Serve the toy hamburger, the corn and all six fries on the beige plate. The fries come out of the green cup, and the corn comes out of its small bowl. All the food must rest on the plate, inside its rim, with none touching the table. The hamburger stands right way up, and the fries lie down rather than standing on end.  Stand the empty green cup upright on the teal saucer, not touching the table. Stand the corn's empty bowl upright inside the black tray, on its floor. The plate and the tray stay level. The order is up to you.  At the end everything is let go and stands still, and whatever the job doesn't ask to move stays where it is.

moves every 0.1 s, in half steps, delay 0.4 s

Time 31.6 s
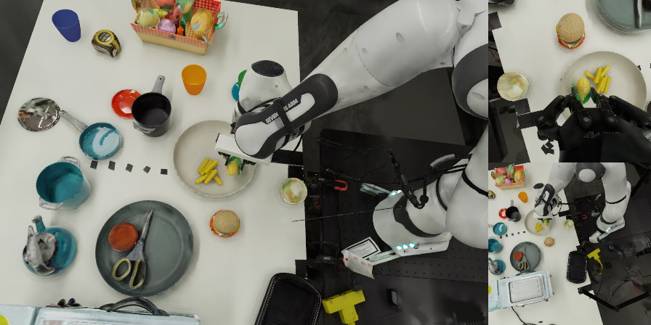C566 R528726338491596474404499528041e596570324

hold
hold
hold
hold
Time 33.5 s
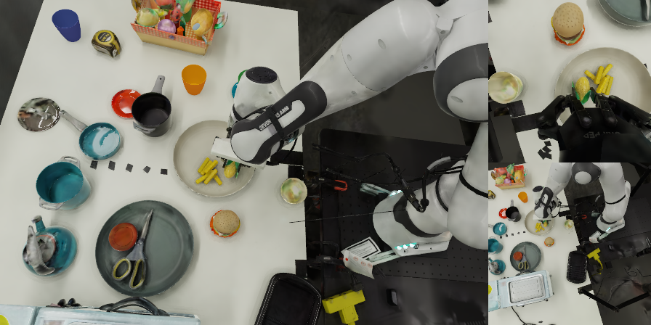C566 R526729338492597476404500528039e593573325

R499498497500500500525
R499498497500500500516
R499498497500500500508
hold
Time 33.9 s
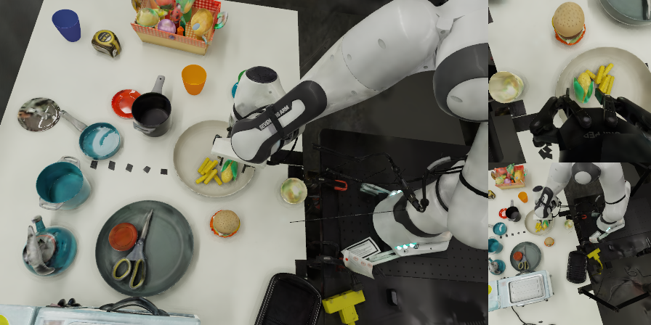C566 R527729338493597475404500529072e593573325

hold
hold
hold
hold
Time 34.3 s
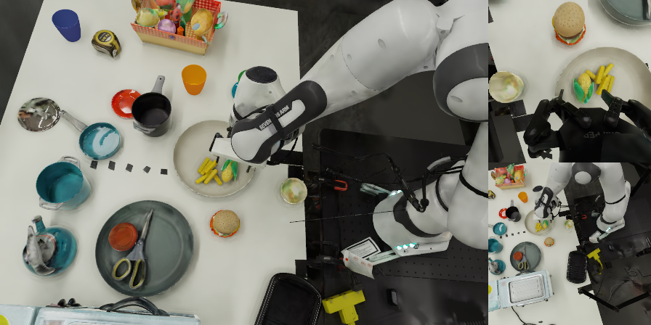C566 R527729338493597475404500528088e593573325

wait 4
R502476505
R503452512
R506412507502498501500
R508382501504496500500
R506392446514486497500
R501414392522480494500
R494442345528474495500
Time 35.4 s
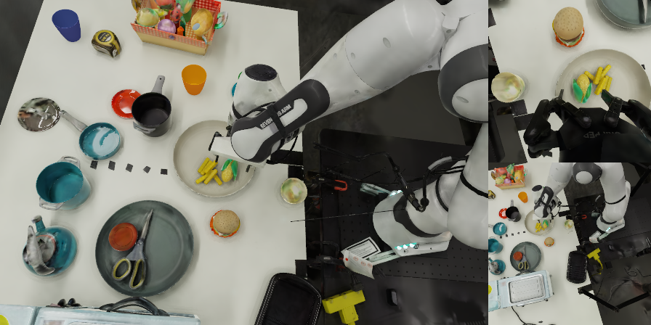C566 R526726338493597475404500528088e595571323

R492458325530472496500
R489470337531472498500
R486474355530474502500
R486506405520484504500
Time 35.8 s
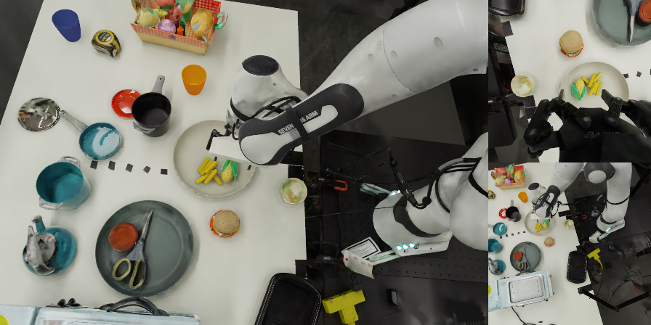C566 R524711330497598481402501521088e602563315

R490534448511490505500
R491538490505496504500
R490536509
R486526512
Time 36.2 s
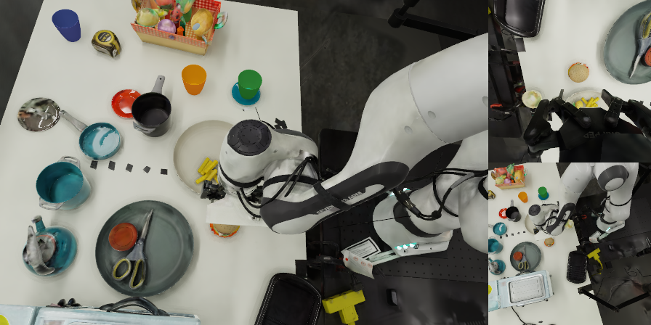C566 R523706302502600496400502506088e605560303

R484518506
R484514502
R482512501
R487512501
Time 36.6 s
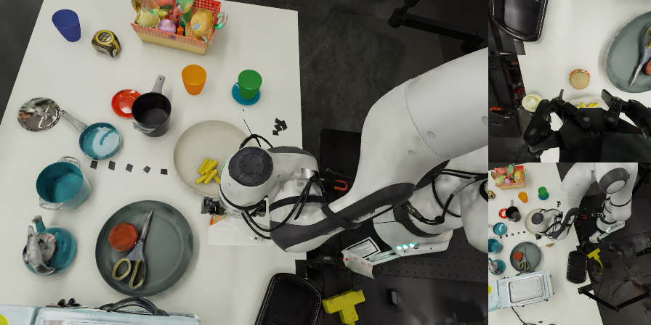C566 R524709298502600500400502503088e604560300

R489510500
R491506501
R494502499
R496498500
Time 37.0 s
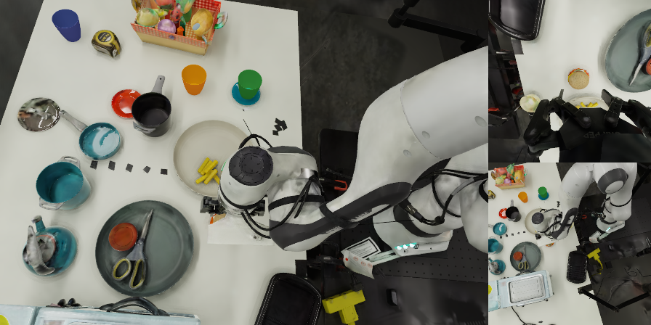C566 R523710298500600500400500503088e603561300

hold
hold
hold
hold
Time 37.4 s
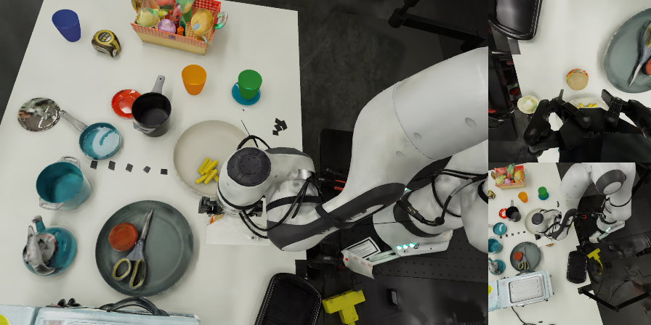C566 R522711298500600500400500503088e602562301

hold
R504498502
R504498502
hold
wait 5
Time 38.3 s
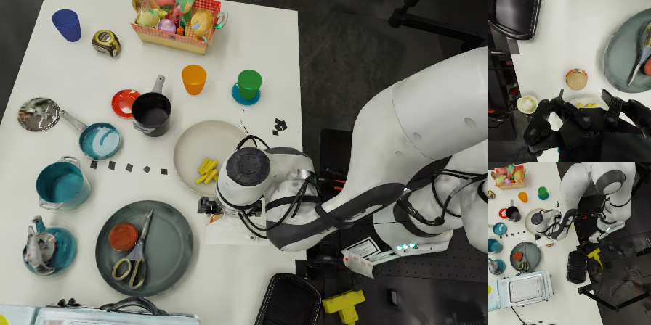C566 R521711298500600500400500503088e601562301

hold
R504518500
R504538500
R505566498
R502590496
R498600495
R493602495
R489588495
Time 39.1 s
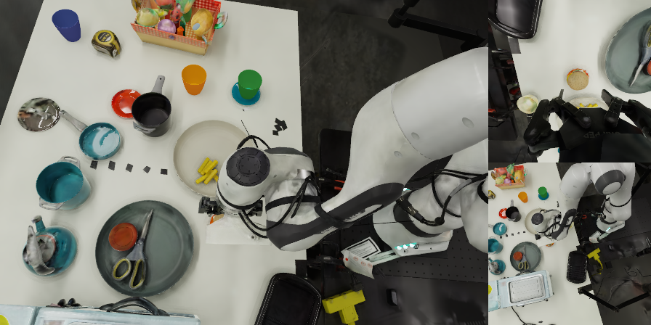C566 R522712299501600500400501502088e600562301

R483574495501506503500
R481548494501506503500
R480530491500506504500
R482516492500506504500
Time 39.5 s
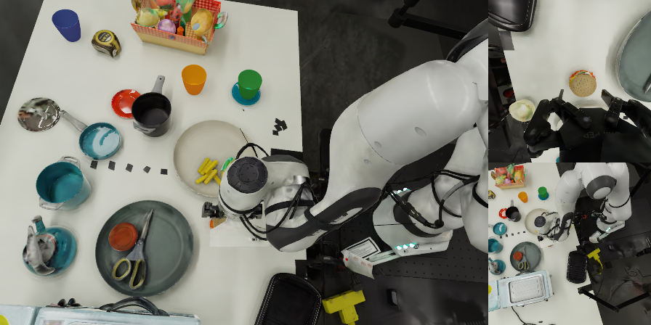C566 R525724299501600500400501500088e593567302

R483510493500506504500
R485510494500506504500
R487510494500506504500
R489510495
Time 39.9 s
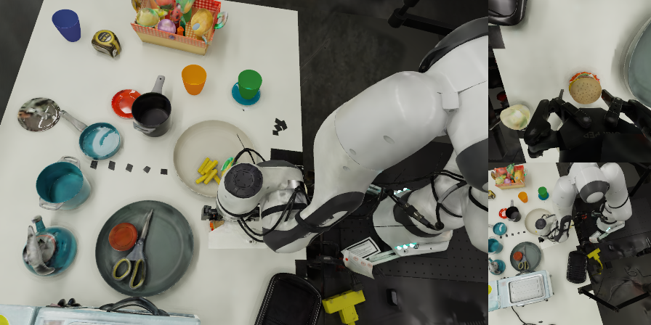C566 R524731299502600500400502500088e587572302

R493508497
R496506498
hold
hold
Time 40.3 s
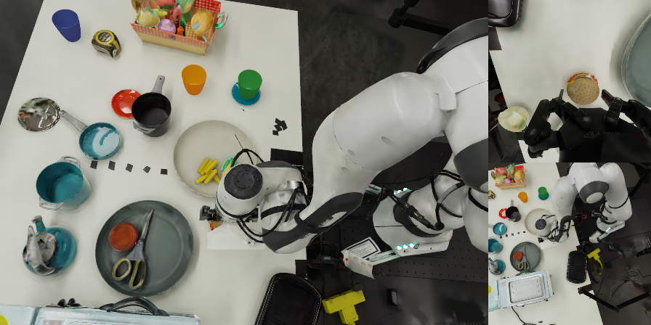C566 R523731298501600500400501502088e587572302

hold
hold
hold
R500498500500500500460
